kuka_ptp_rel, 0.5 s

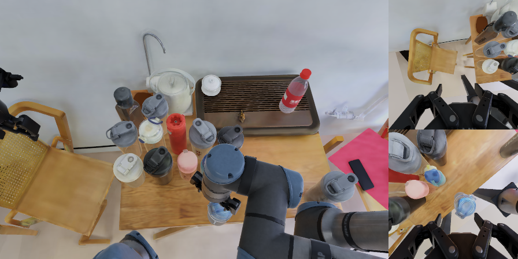R joints -21 -66 -127 -77 90 110, 233 -56 199, 0 1 -100, -66 -75 0, 87. L joints -51 -78 -96 -96 90 47, 397 447 354, 0 1 -100, -14 -99 -1, 87. Camera 63 13 997, 45 -3 -89, -7 -100 0

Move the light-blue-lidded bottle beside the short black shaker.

R: PTP_REL {A1 0.00, A2 0.07, A3 0.00, A4 -0.05, A5 0.00, A6 0.00}
R: GRIP(87.6)
L: GRIP(87.5)
